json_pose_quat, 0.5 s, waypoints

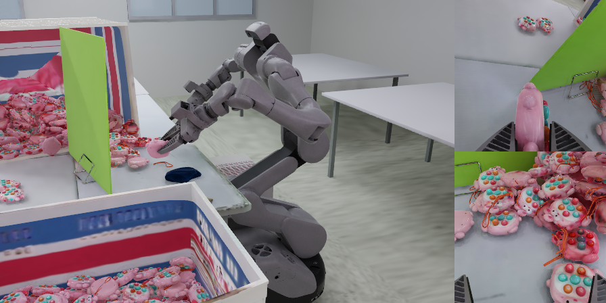R 297 -368 141, 77 4 -64, 1 -100 -5, 119. L 494 252 232, 60 -51 -61, -25 -85 47, 33. Base. Camera 794 1738 760, -33 -88 -34, -94 35 0
{"right": {"position": [0.297, -0.368, 0.141], "rotation": [0.025, -0.905, 0.005, -0.424], "gripper": 0.119}, "left": {"position": [0.494, 0.252, 0.232], "rotation": [0.274, 0.898, -0.033, 0.343], "gripper": 0.033}, "base": [0.000, 0.000, 0.000]}

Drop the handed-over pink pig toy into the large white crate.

{"right": {"position": [0.269, -0.414, 0.126], "rotation": [-0.033, -0.927, 0.080, -0.366], "gripper": 0.120}, "left": {"position": [0.528, 0.411, 0.221], "rotation": [0.165, 0.891, 0.033, 0.421], "gripper": 0.000}}
